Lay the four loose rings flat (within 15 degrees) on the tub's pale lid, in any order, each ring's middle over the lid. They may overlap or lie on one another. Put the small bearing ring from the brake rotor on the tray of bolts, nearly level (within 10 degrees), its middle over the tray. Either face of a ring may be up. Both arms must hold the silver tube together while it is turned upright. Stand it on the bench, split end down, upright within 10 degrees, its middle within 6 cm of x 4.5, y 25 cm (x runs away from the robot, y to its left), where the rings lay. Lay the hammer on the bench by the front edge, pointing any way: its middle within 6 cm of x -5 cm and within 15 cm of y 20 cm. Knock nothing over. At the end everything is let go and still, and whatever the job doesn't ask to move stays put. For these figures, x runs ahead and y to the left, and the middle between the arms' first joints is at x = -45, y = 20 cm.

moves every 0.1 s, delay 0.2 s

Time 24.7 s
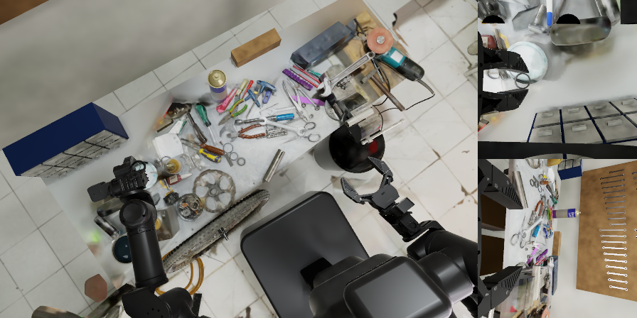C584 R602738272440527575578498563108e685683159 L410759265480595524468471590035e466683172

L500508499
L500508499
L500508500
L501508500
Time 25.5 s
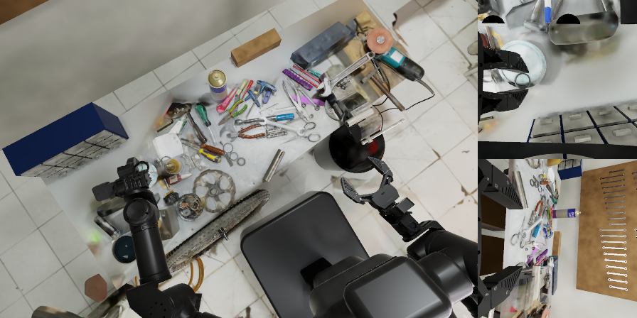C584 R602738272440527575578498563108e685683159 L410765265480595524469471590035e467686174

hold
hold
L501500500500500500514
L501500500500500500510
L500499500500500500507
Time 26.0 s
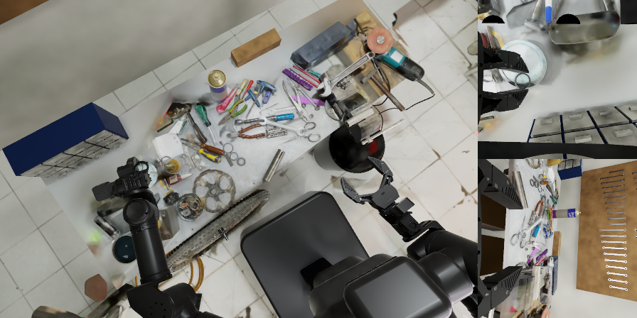C584 R602738272440527575578498563108e685683159 L410765265481595524469471590038e467687174

L499498499
L500479499
L502460500501500500500
L507445502505500500500
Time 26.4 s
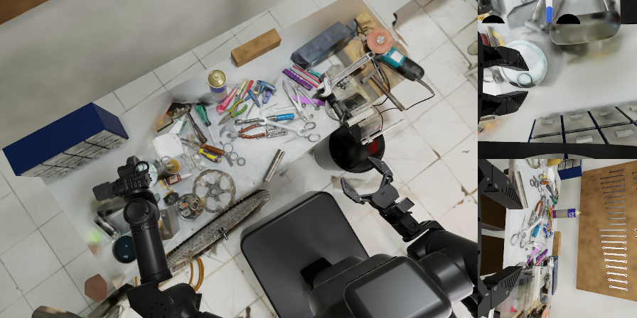C584 R602738272440527575578498563108e685683159 L411763264481596522468472591044e466685172

L513442500506500499500
L517442499506501499512
L520442500506502499512
L527451499505504500509e496494480
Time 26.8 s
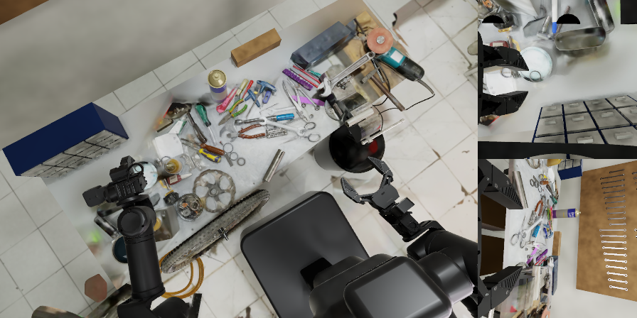C584 R602738272440527575578498563108e685683159 L415741263482594528468467589047e463681164

L533459498504506500500e497497482
L537476497501507500500
L534485496500506501500
L536494496499507501500
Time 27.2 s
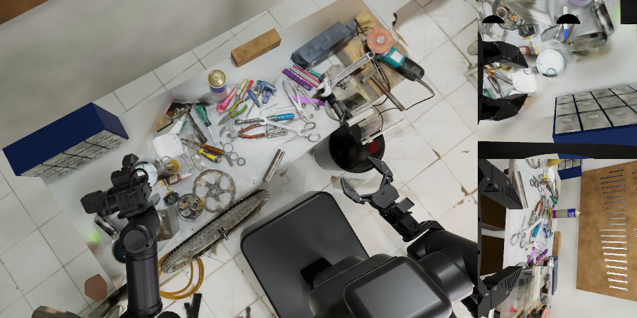C584 R602738272440527575578498563108e685683159 L427724262484593534474463589055e461678156

L536497496499507501500
L536500496498507501500
L536503495497507501500
L536506496497507501500
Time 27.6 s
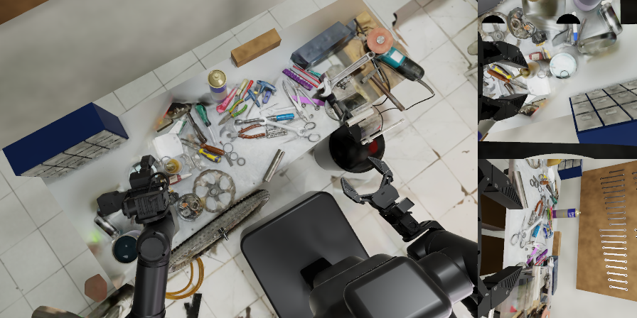C584 R602738272440527575578498563108e685683159 L442722261486593533483465592055e461677154

L536507497497508501500
L536509498496508500500
L535511500496508500500
L535514501496508500500e500498509
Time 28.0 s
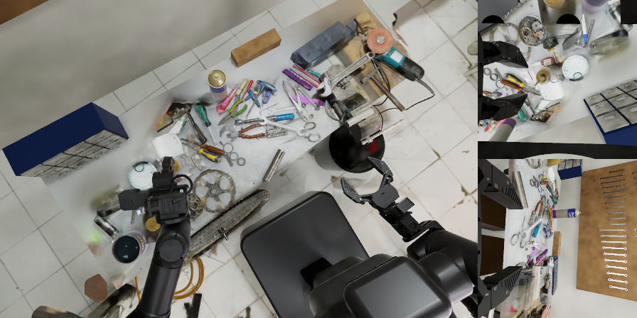C584 R602738272440527575578498563108e685683159 L456725260489595530494469595055e461678154

L534516501496508500500e500497510
L532515503496508501500
L531517504496508501500
L531520504495508500500
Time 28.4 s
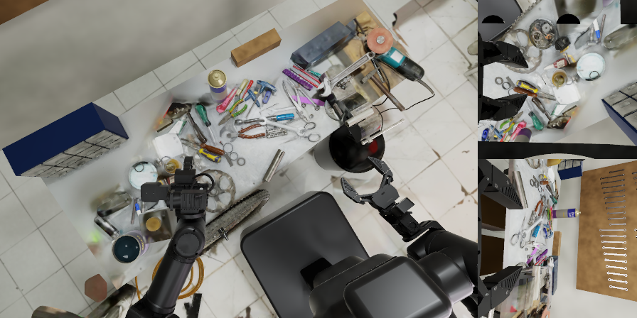C584 R602738272440527575578498563108e685683159 L470731261491596526505474597055e462679159

L530522504495508500500
L528523506495508500495e503498520
L526524506494508499495e503496521
L523523507494508500494
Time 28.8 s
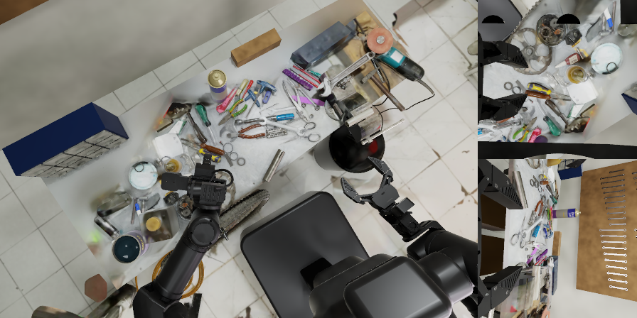C584 R602738272440527575578498563108e685683159 L482739264494598520516481597055e464682166

L524525508495507500500
L524526508495507500500
L524526507494508500500e508499524
L523526507494508500500e509497525
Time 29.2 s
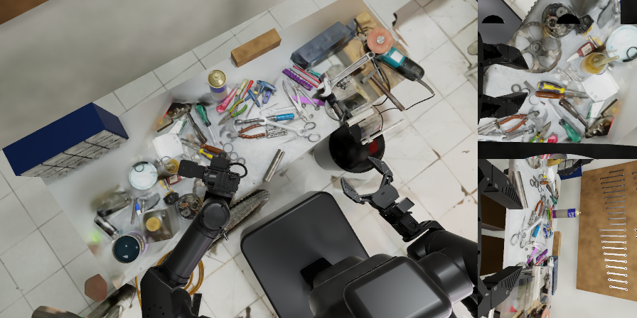C584 R602738272440527575578498563108e685683159 L494750268497599512528489595050e467683176

L521524508495507501500
L512515505497504500500
L511514504497503500500
L512516505497504500500
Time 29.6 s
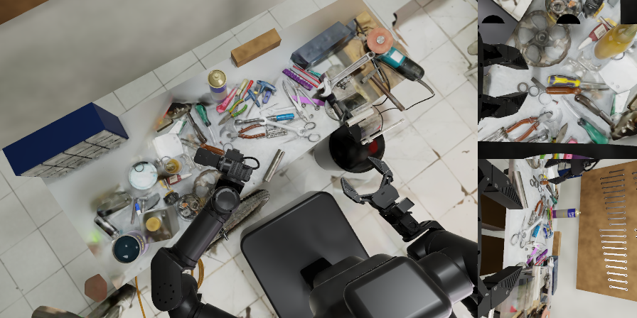C584 R602738272440527575578498563108e685683159 L501758270498600507536494593049e470683184

L515517504497505499500e508497515
L506510502e503493510
L502507501
L504509501499501501500
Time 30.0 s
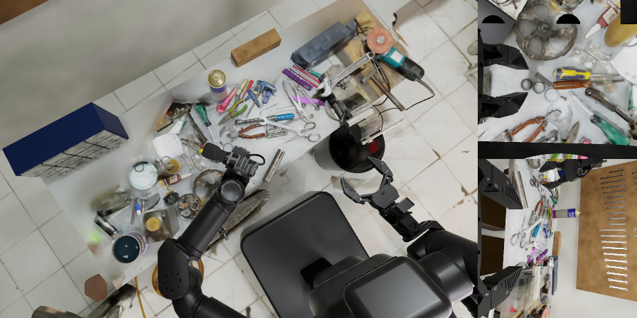C584 R602738272440527575578498563108e685683159 L506763272499600503540497592049e473684189

L506510500
L504509500
L503508500
L503508501
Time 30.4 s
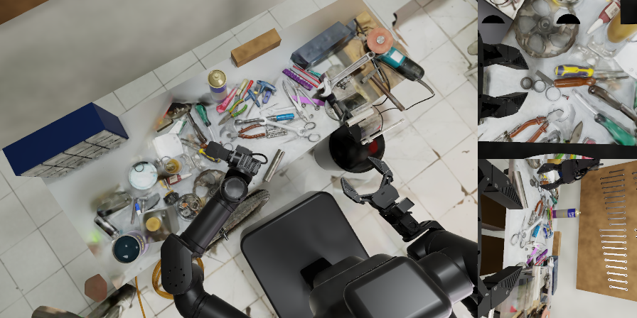C584 R602738272440527575578498563108e685683159 L507766273498600503541498591049e474684191

L504507501
L503507500499501500500e502497504
L502505500e501496503
hold
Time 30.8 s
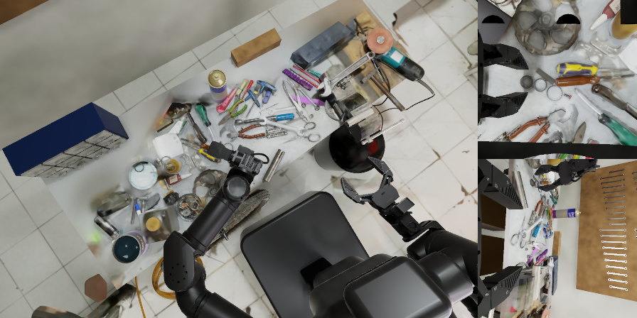C584 R602738272440527575578498563108e685683159 L509769273499600502542499591049e475685192

hold
hold
L500503501
L500506501
L501506500
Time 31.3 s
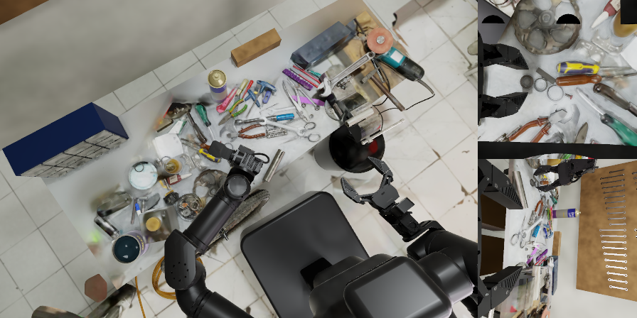C584 R602738272440527575578498563108e685683159 L509770273498600502542499591049e476684192

L501507499
L500508499
L500507499
L500507499
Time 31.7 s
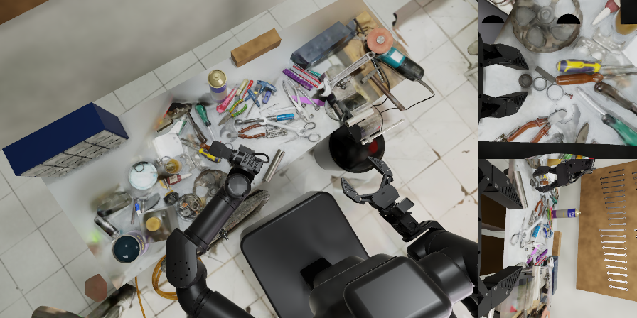C584 R602738272440527575578498563108e685683159 L509772273498600502542499591049e476685193

L500507500
L500507499
L501505499
L500504499
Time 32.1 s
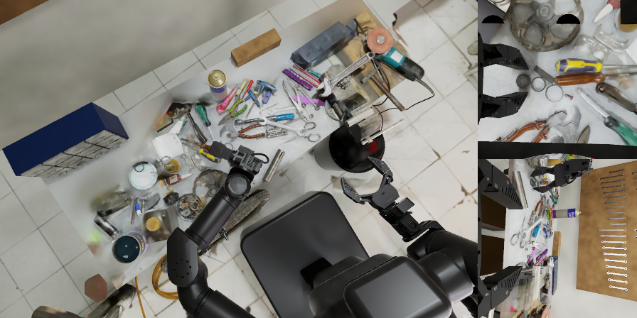C584 R602738272440527575578498563108e685683159 L509775273498600502542499591049e477686193

L500504499
L500504499
L500504499
L500504500
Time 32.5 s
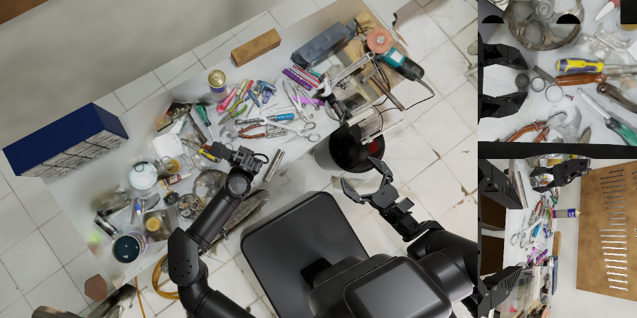C584 R602738272440527575578498563108e685683159 L509776273498600502542499591049e477687193

L501504500
L500500500
L500500500
hold
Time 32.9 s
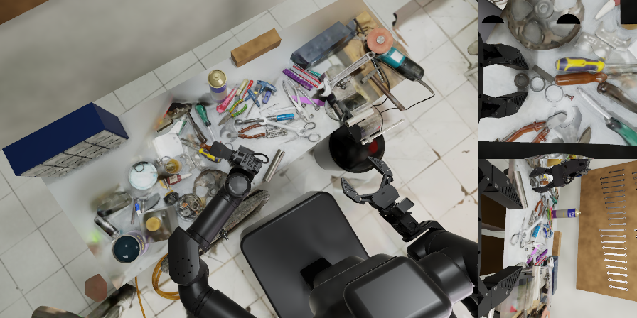C584 R602738272440527575578498563108e685683159 L509776274498600502542499591050e477687193

hold
L500500500500500500495
L500500500500500500495
L500500499500500500493
L500500499500500500493
L500500500500500500493
L500501500500500500493
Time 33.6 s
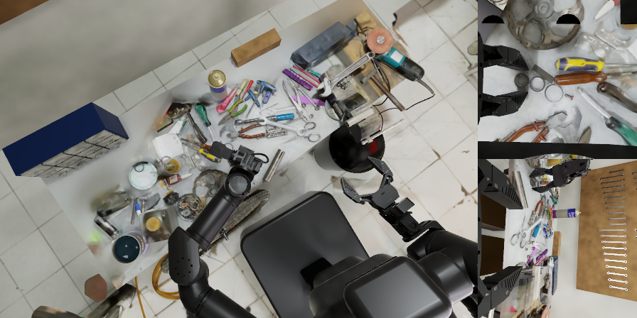C584 R602738272440527575578498563108e685683159 L509776274498600502542499591043e477687193

L500501500500500500493
L500501500500500500493
L501501499500500500493
L501502499500500500493
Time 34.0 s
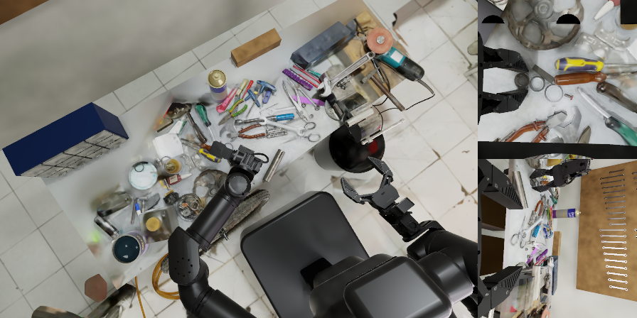C584 R602738272440527575578498563108e685683159 L509776274498600502542499591037e477687193

L501502499500500500493
L500502499500500500493
L500502499500500500495
L500502499500500500495
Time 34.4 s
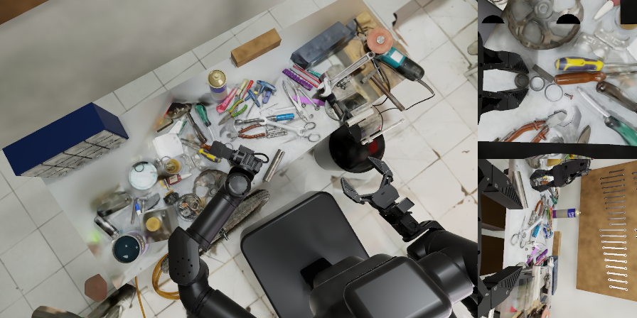C584 R602738272440527575578498563108e685683159 L509776274498600502542499591033e477687193

L500502499500500500506
L500502498
L500496499
L500490498
L500477499
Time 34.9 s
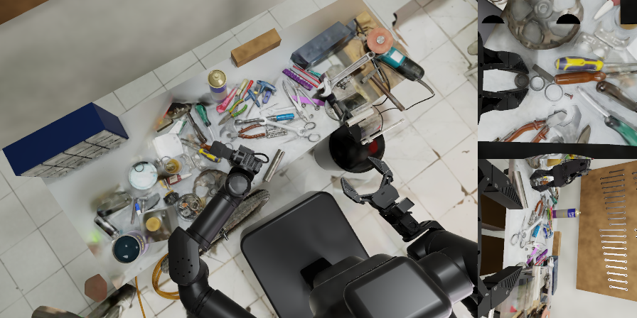C584 R602738272440527575578498563108e685683159 L509775274498600502542499591033e477686193

L499467501
L500477503
L499491503
hold
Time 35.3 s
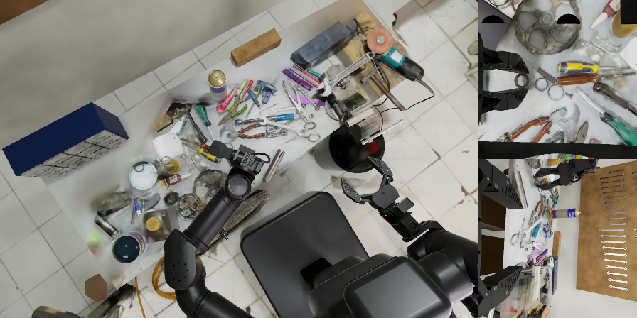C584 R602738272440527575578498563108e685683159 L509766274498600502542499591033e475683192

hold
L485488491502494500500
L471476483504489500500
L463469479506486500500
L463467478507486499500
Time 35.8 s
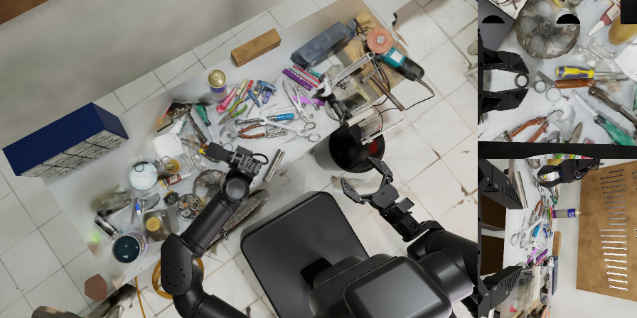C584 R602738272440527575578498563108e685683159 L503762270498600504534497594033e471681186

L465469478507487499500
L469472481506488500500
L474476485505490500500
L474479487505491500500
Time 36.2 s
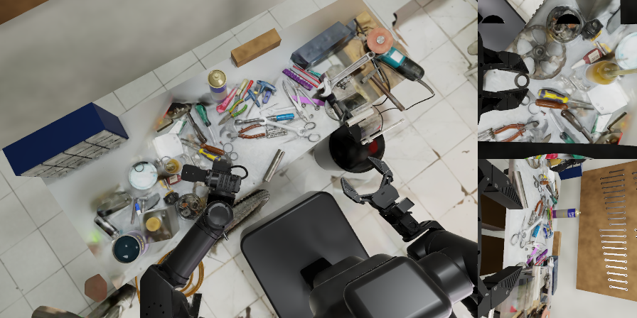C584 R602738272440527575578498563108e685683159 L488751261496599513516488598033e464677171

L473481488505491500500
L473481489504491500500
L472482491504491500500
L470483492505491499500
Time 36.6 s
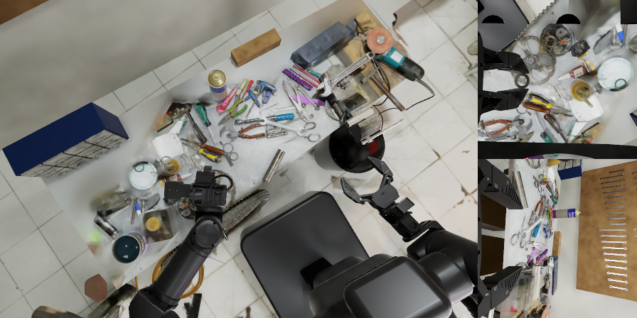C584 R602738272440527575578498563108e685683159 L477743255494598518503483598033e461674160

L468485492504490499500
L467486494504490500500
L467487496504491500500e500501485
L466489496504491500500e500502486
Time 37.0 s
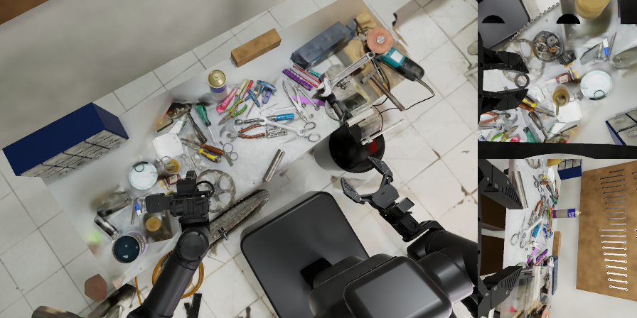C584 R602738272440527575578498563108e685683159 L465737252493597522489477597033e460672152

L466492497503491499500
L465493498503491499500
L464494500503491499500
L464494501503491499500
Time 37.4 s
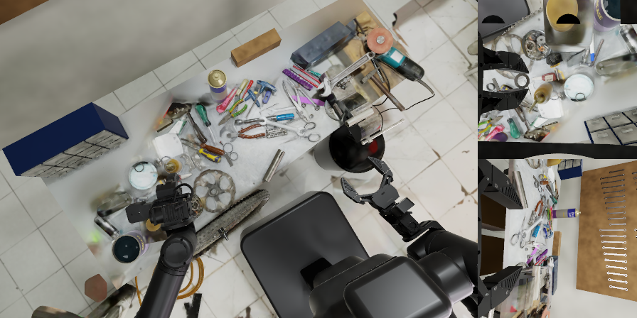C584 R602738272440527575578498563108e685683159 L449734250490596526475472593033e460671147

L463495503503491500500
L463495503503492500500e501507501
L465498503503492499500e501509503
L465502502503492498500
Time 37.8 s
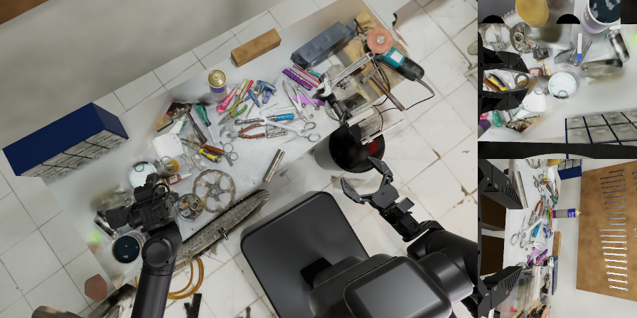C584 R602738272440527575578498563108e685683159 L436732251488595528466469589033e460671147

L466505503502493499500
L466507503501493500500
L468513504499494500500
L470518503498495500500e503515518
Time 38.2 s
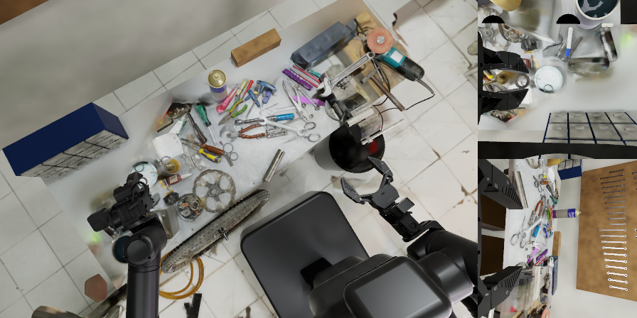C584 R602738272440527575578498563108e685683159 L423734252486595530456467584033e461675151

L475524503497496500500e505518519
L481530501497497499500
L484531501496498499500
L484532501495499500500
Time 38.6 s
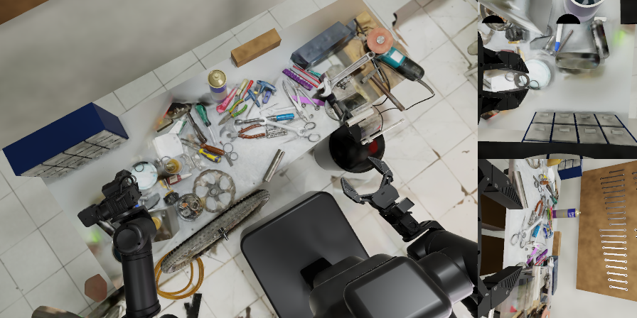C584 R602738272440527575578498563108e685683159 L412743253485595526452470583033e462679158

L491519501497499500500
L493516500498499500500
L493519501
L494521501498500500500e507512513
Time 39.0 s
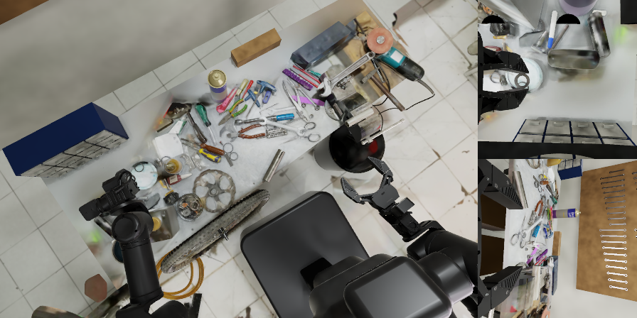C584 R602738272440527575578498563108e685683159 L408752254485597521451474583033e464683165

L496513499e505510509
L500511500
L499510499
L500511500
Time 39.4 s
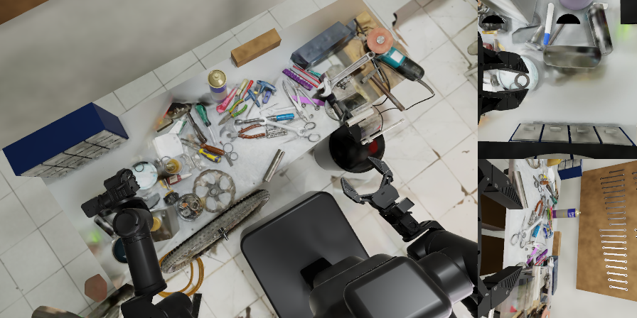C584 R602738272440527575578498563108e685683159 L406759254485597519451476584033e465685168

L499509500
L500509499
L500508499
L500508500
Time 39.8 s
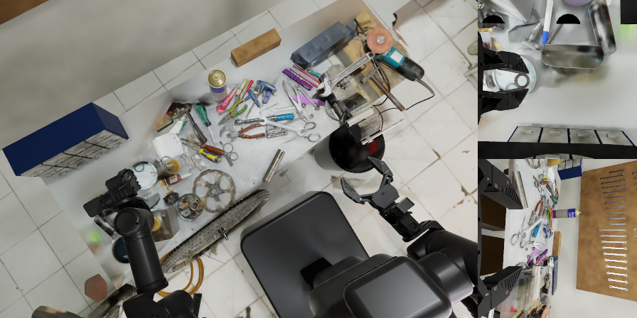C584 R602738272440527575578498563108e685683159 L406762254485597519451476584033e466687169

L500508500
L500505499
L500502499
hold
